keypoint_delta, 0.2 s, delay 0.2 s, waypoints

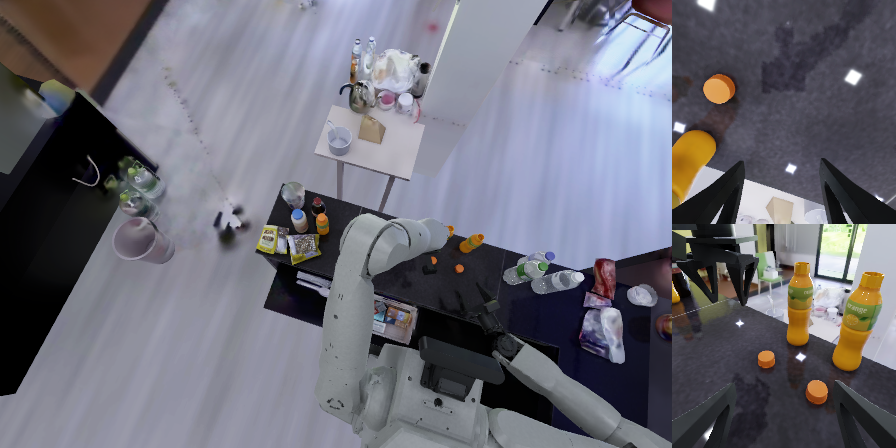R 473 1225 148, -38 17 91, 92 -1 39, 72. L 305 1230 294, 0 100 0, -99 0 -13, 55. Camera 1340, 0 95 31, 100 0 0

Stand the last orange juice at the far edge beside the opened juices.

R500500500503499502495499498 L440480519497500500506499501
